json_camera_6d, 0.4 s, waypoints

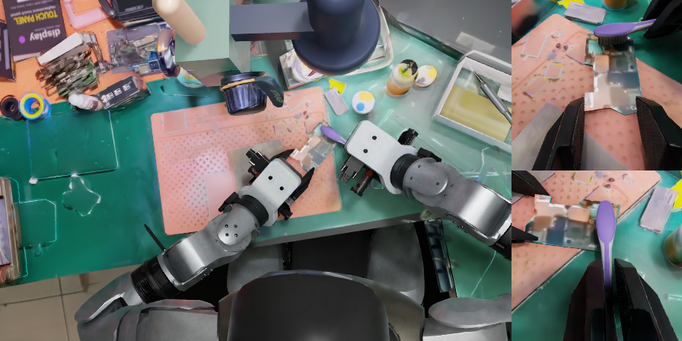R 139 -35 838, -51 -35 78, 55 -83 -2, 7. L 68 -12 852, 61 -59 53, 73 68 -9, 35. Camera 865, -13 -3 -99
{"right": {"position": [0.139, -0.035, 0.838], "rotation": [-0.659, -0.425, -0.620, 0.552, -0.834, -0.015], "gripper": 0.007}, "left": {"position": [0.068, -0.012, 0.852], "rotation": [0.306, -0.442, -0.843, 0.729, 0.679, -0.092], "gripper": 0.035}}

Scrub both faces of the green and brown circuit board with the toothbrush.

{"right": {"position": [0.139, -0.037, 0.837], "rotation": [-0.658, -0.420, -0.625, 0.554, -0.832, -0.025], "gripper": 0.000}, "left": {"position": [0.068, -0.011, 0.852], "rotation": [0.307, -0.442, -0.843, 0.728, 0.679, -0.090], "gripper": 0.000}}
